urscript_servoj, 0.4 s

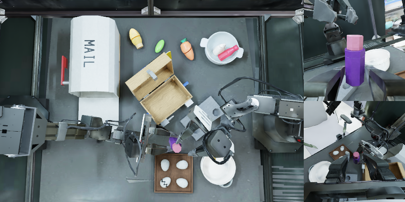R joints -12 -18 45 72 43 -109, -67 -97 210, -53 67 -52, 70 69 17, 42. L joints -4 29 36 5 -65 13, -59 -73 125, -17 -99 0, -95 17 -26, 30. Camera -8 0 851, 11 -1 -99, 0 -100 1
servoj([-0.2157, -0.3167, 0.7869, 1.2580, 0.7500, -1.9055]) # right
rq_move(81) # right
servoj([-0.0756, 0.5049, 0.6234, 0.0881, -1.1373, 0.2243]) # left
rq_move(128) # left

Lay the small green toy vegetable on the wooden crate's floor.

servoj([-0.3984, -0.3189, 0.7261, 1.1225, 0.9497, -1.8309]) # right
rq_move(79) # right
servoj([-0.0561, 0.3301, 0.6262, 0.0704, -0.6866, 0.3630]) # left
rq_move(255) # left
